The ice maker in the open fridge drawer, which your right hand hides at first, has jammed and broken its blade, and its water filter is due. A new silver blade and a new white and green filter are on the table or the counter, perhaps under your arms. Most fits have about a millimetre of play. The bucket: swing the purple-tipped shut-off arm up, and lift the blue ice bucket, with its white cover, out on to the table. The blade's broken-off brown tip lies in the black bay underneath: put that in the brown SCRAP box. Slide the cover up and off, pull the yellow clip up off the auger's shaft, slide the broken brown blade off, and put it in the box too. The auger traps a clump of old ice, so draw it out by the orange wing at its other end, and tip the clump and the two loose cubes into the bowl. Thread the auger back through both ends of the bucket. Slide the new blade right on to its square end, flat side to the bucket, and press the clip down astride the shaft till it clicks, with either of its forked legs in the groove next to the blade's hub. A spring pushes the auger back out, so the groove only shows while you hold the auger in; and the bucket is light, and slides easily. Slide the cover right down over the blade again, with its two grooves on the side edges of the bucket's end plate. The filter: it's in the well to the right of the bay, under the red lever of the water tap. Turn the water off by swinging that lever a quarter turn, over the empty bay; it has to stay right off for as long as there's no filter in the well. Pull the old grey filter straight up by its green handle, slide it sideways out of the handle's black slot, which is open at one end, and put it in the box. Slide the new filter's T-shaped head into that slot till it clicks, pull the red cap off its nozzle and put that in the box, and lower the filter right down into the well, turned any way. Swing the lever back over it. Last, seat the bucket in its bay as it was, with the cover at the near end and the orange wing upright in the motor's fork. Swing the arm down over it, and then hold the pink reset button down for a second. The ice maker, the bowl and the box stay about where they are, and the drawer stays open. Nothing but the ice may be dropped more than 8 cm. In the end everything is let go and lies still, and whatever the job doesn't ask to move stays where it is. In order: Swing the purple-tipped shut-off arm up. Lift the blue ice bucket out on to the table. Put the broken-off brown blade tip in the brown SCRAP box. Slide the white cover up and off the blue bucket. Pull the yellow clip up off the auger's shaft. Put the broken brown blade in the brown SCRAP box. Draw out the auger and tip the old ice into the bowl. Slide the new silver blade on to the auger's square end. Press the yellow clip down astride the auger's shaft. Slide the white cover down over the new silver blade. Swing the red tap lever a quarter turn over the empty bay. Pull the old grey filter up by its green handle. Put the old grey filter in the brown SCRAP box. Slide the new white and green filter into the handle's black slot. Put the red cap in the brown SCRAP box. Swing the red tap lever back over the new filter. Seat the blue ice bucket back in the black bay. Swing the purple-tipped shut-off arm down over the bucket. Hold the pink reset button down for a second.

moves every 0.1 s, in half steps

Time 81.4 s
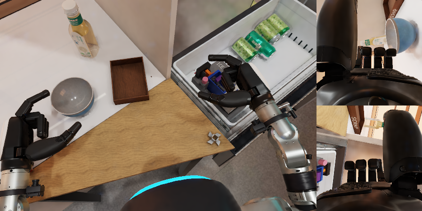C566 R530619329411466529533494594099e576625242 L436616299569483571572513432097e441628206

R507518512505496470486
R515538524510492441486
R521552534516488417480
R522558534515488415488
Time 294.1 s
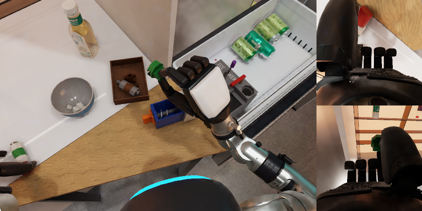C566 R497602315403503525498400502010e574625255 L398648279517585549595500468080e428611214

L507506506489524503495
L507502506489524503500
L507502506489524501500
L507500506489522503500
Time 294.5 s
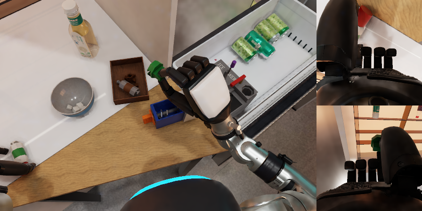C566 R497602315403503525498400502010e574625255 L398648280520589540590500456080e427607214

L509504506489522503500
L509504504491522504500
L507504504491522504500
L505500505491522504493
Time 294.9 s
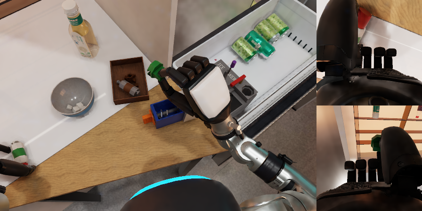C566 R497602315403503525498400502010e574625255 L399649280521592532583500445079e427605214

L504496507490522506493
L505498505490522506500
L505498505492522506500
L505498505492522506500
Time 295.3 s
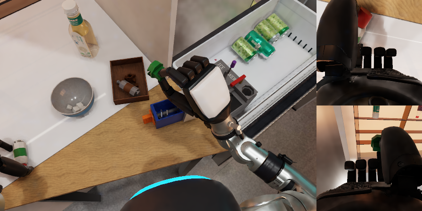C566 R497602315403503525498400502010e574625255 L399649281520595523575500434075e426602215

L505500505492522506500
L505500503492522506500
L505500503492522506500
L505498505494522509494
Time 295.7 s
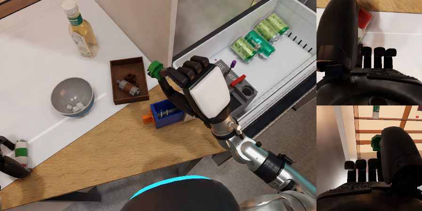C566 R497602315403503525498400502010e574625255 L400649281518597515566499425073e426600215

L505498505494522509494
L505498503494522509500
L503498505494520509500
L503496505496520509500
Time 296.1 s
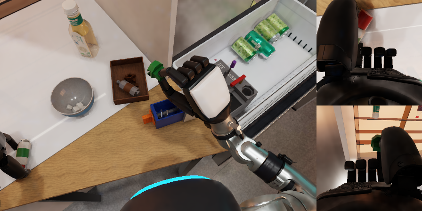C566 R497602315403503525498400502010e574625255 L401650281513599507555499417068e426598216

L503498505496520509500
L502496507498522510500
L503492511498522510500
L504492509498522508493
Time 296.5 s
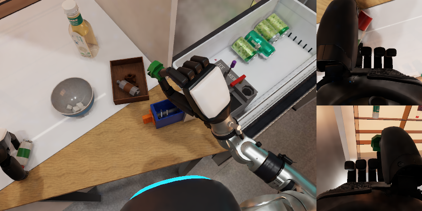C566 R497602315403503525498400502010e574625255 L401650281507600501544498410066e426597216

L502494507498520510493
L503496505500520508500
L504492509501520511500
L505488514501522511500
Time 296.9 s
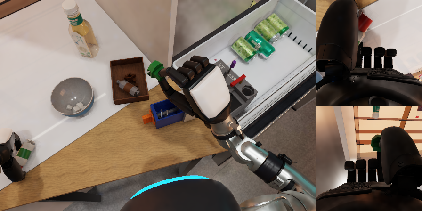C566 R497602315403503525498400502010e574625255 L401651280500600497533497406061e426596215

L505490512501522511500
L506492510502522509500
L506492510502522509500
L506490510504522509500
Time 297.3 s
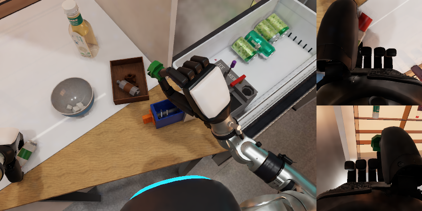C566 R497602315403503525498400502010e574625255 L401651280493600495520497402061e426596214

L506492510504520509500
L506490510504520509500
L508492510504522509500
L506492510504522509500
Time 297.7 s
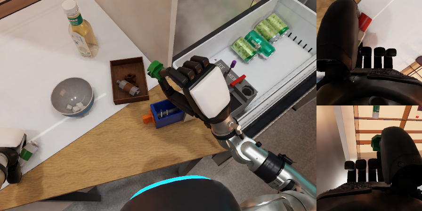C566 R497602315403503525498400502010e574625255 L402651280485599496508497400061e427596213

L506492510506522510500
L508492508506520510500
L508492508506520508500
L508492508506520508500
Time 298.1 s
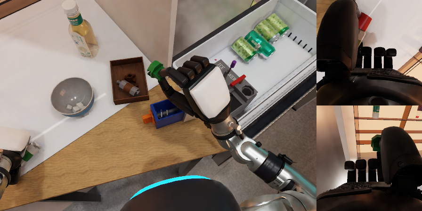C566 R497602315403503525498400502010e574625255 L402651280477597498495497400061e427597211

L506492508506522508500
L505492505506520510500
L507492506506520510500
L507492506506520508500
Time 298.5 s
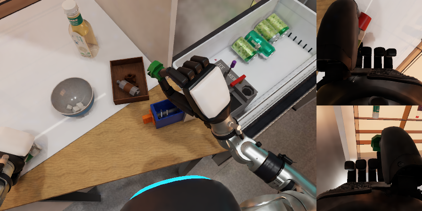C566 R497602315403503525498400502010e574625255 L402651280469595502482497402061e428598209

L509492506508522508500
L507494506508522508500
L505494505508520508500
L507494506505512503500
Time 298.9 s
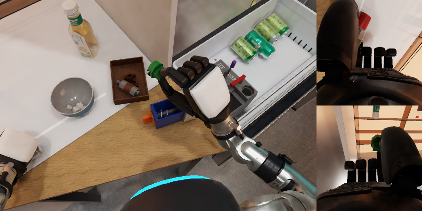C566 R497602315403503525498400502010e574625255 L402651280463593508470497405061e429599207

L507492506505506497500
L507494506505500495500
L505494505505498495500
L503494505505498495500
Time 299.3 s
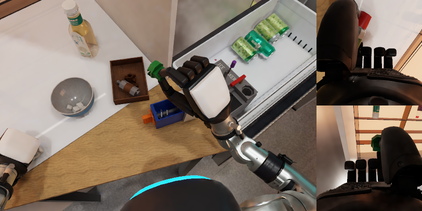C566 R497602315403503525498400502011e574625255 L403651280463592509468497405061e429599207

L503494505505498495500
L503494503503498495500
L505496503
hold
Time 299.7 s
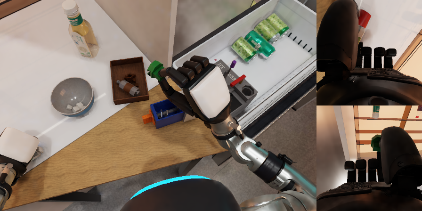C566 R497602315403503525498400502011e574625255 L403651280465593511468499405061e429599207

hold
hold
hold
L504498501501478496500
L507494504500458490500
